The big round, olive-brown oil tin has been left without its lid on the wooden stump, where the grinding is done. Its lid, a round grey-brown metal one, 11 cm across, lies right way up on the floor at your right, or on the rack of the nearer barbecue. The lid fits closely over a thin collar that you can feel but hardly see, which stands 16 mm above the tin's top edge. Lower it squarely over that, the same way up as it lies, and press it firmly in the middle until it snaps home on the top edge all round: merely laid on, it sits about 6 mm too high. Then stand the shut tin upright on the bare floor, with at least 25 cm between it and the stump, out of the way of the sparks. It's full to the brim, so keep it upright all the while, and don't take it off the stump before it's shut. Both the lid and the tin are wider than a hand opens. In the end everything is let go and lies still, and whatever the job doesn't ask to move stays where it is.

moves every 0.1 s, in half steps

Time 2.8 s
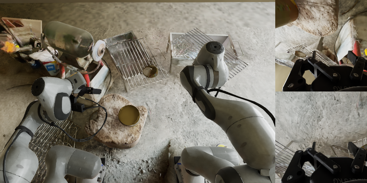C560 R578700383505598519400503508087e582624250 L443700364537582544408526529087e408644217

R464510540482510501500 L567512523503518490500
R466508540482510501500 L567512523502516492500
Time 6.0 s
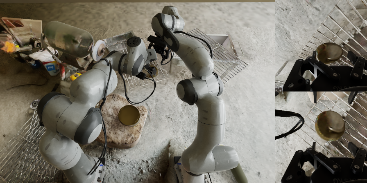C560 R531719433482590461416506553087e572661346 L516718410522595520417508555087e446625295

R490502503498502502500 L495504516498500506500
R490506505496504502500 L497504514498500506500
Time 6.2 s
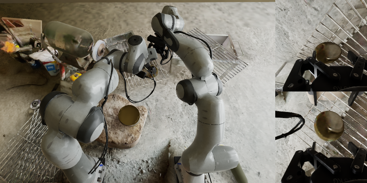C560 R530720433481590460416506554087e572663347 L515718411520596520417506555087e447626296

R494504504 L495502510
L498500504
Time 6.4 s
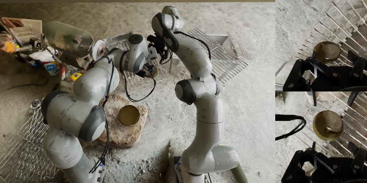C560 R530720434481590460417506555087e572665348 L515718412519596519416506555087e448626297

R498496498
R496498498
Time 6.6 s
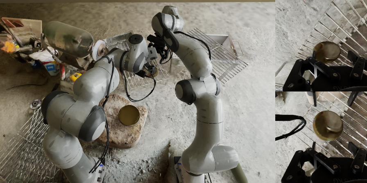C560 R530720434481590460417506555087e572665348 L515718412519596519416506555087e448626297

hold
hold
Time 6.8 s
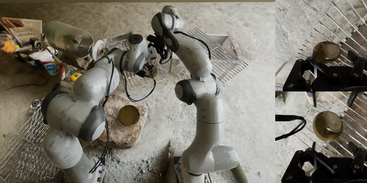C560 R529720433481590460417506555087e572665348 L515718412519596519416506555087e448626297

hold
hold
R501518488 L502518492
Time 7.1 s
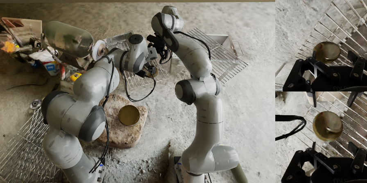C560 R529720433480589460417506555087e572665348 L515718412519596519417506555087e448626297

R501532478 L505534486
R503536476 L509538484
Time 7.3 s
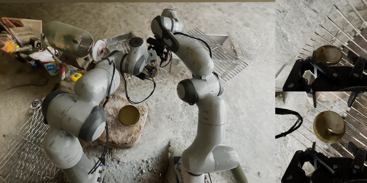C560 R529723431480589459417507555087e573661345 L515722410519596519417506555087e448626297

R503524482 L508524490
R500520492 L504518496
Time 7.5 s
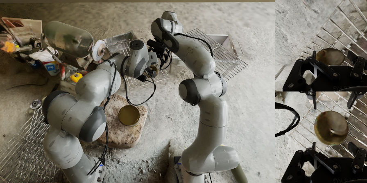C560 R530726429480589459417507555087e574657343 L516725409519596519417506555087e449626297

R500520496 L502518502
R500516498 L504518502
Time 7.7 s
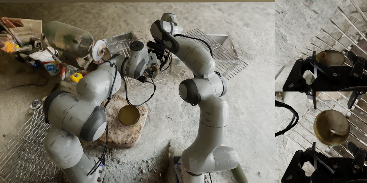C560 R529728429480589459417507555087e574656343 L516726409518596519416505555087e449627297

R500514496 L506514502
R500512496 L504512502
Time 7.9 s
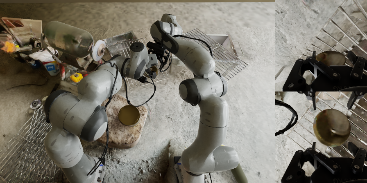C560 R529730429480589459417507555087e574656343 L516728409518596519416505555087e450627298

R500512496 L502512502
R502510498 L504510502
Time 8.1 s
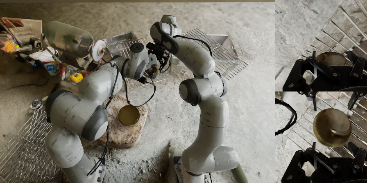C560 R529731428480589459417507555087e574656343 L516729409518596519416505555087e450627298

R502508498 L504508502
R500506498 L504508502
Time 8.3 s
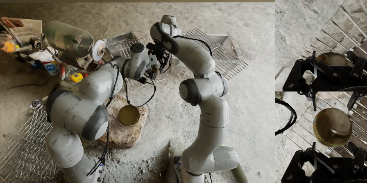C560 R529731428480589460417507555087e574656342 L516730409519596519416505555087e450627298

R500506498 L502506502
R500506498 L502506500
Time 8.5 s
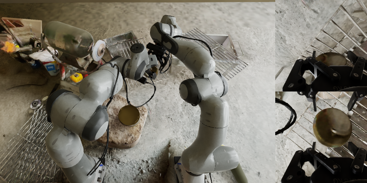C560 R529731428480589460417506555087e574655342 L516730409519596519416505555088e450627298

R500506498 L502506500
R502506498 L502506500
R500506498 L502506500
R500506498 L502506500
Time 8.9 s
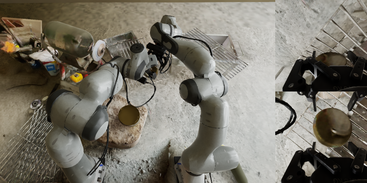C560 R529731428480589460417506555088e574655342 L516730409519596519416506555088e450627299

R502506498 L502506500
R502506498 L500506500
R498502494 L504502504
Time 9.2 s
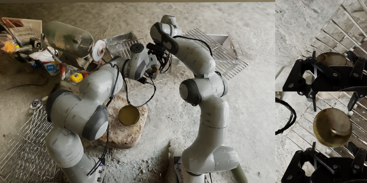C560 R529731428480589460417506555088e574655342 L516730409519596519416506555088e451627299

R496498492 L506498508
R495498490 L507498510
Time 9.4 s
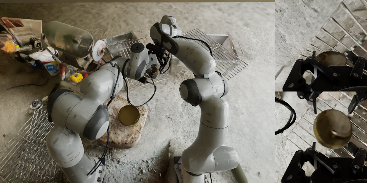C560 R529731427480589459417506555088e574654342 L517730410519596519416506555088e451628299

R494498492 L506498508
R494498492 L504496506
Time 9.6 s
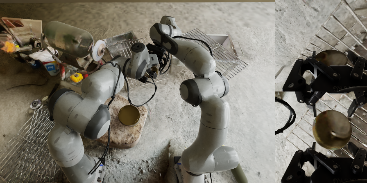C560 R528731427480589460416506555088e574654341 L518730411519596519416506555088e452628300

R494498492 L502494506
R495498490 L504494506
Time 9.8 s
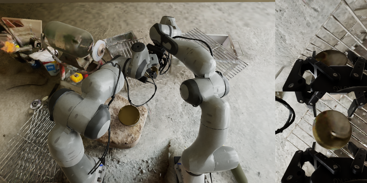C560 R528731427480590460417506555088e574653340 L518730411519596518417506555088e452628300

R493498490 L504494506
R493492488 L504488508
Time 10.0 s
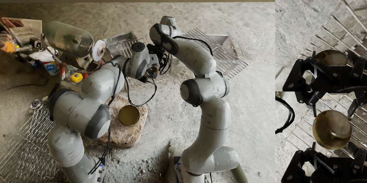C560 R528731426480590461417506555088e574652340 L518730411519597518417506555088e452628300

R491486488 L504484508
R491476488 L505472510
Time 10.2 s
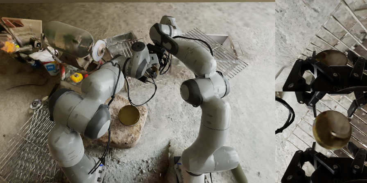C560 R528730426480590461417506555088e574652340 L518729411519597518417506555088e452628300

R491468488 L507462512
R491458488 L507452514
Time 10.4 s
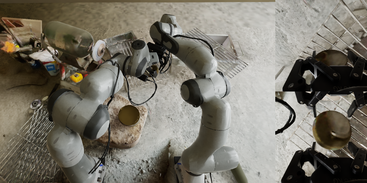C560 R529726426481590461417506555088e574651339 L518726411519597517417506555088e451628299

R489454487 L507448516
R489470485 L507464514
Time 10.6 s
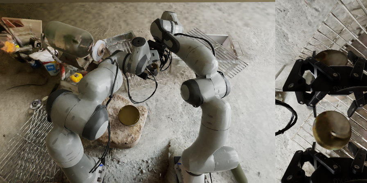C560 R529723427481590462417506555088e574651339 L518722411519597517417506555088e450627299

R487488483 L505482514
R487500483 L505492514
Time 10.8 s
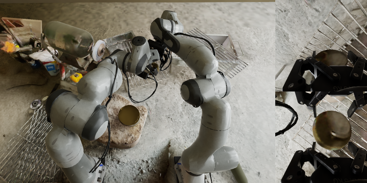C560 R529722427481590461417506555088e574651339 L518722411518597517417506555088e450627299

R487498485 L507490514
R489496485 L507488516
R489496485 L507488516
R489496485 L507488516
R489496485 L507488516
R487480475498502502500 L506472504506502498500
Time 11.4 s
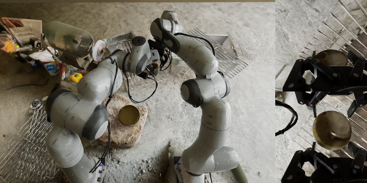C560 R529722426480590462417506555088e574650339 L518722411518597517417506555088e450627298

R488464463500504504500 L502456494508504500500
R483454443500506504500 L497446474508506500500
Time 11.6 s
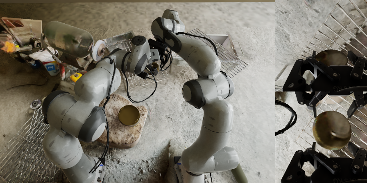C560 R529719425479590463418505557088e575648337 L518719409518597518418505557088e449626297

R479458431500508504500 L496450462506508500500
R478468427500508504500 L492460458506508500500
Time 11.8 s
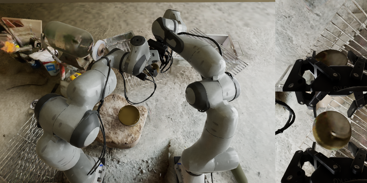C560 R528714418477591465420503560088e576640328 L516714403518597518420504560088e444624292

R478470425500510504500 L494462458508508500500
R478472423498510504500 L492462456508508500500
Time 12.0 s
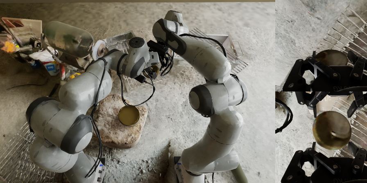C560 R527711412475591466422502563088e577634321 L515711397518597518422503563088e439622287

R476474423498510504500 L492464454506510500500
R476476423498510504500 L492466454506510500500
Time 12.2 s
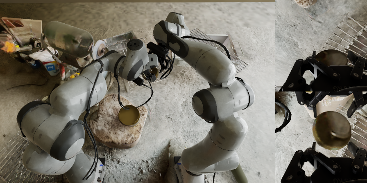C560 R526709407473591467424501565088e577631316 L514709393518597518424502565088e436621284

R476476425500510504500 L492468454506510500500
R474476423500510504500 L492468454506510498500
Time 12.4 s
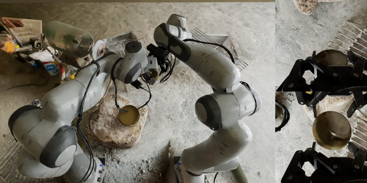C560 R525706400472591469427500568088e578627308 L512707387518597518427501568088e431620279

R474478423500510504500 L492468452506510498500
R474478423500510504500 L492468452506510500500
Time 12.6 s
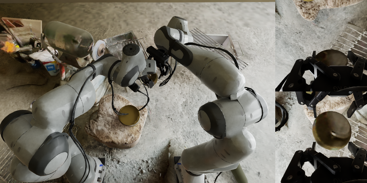C560 R524704394470591471430500571088e578624300 L510704381519597518429500571088e427620275

R474478425500510504500 L492468452506510500500
R474478425500510504500 L492468454506510500500
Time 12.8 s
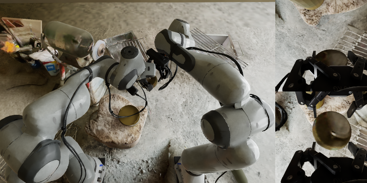C560 R523701387468591473432498574088e578622292 L509702375518597518432499574088e422620271

R472478424500510504500 L492468454506510500500
R474478425500510504500 L492468452506512500500
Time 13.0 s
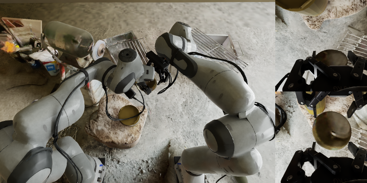C560 R522699381466591475435497576088e578620285 L507700369518597518435498576088e418620266

R474478425500512504500 L494468452506512498500
R472480424500512504500 L492470452506512498500
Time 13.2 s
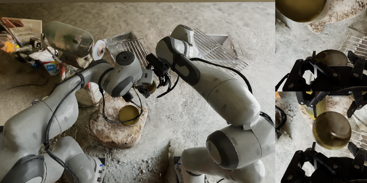C560 R521697374464590477439496579088e579620276 L506697363519597518439497579088e413621262

R472480424500510504500 L492470452504512500500
R472480424500510504500 L495470450504512500500
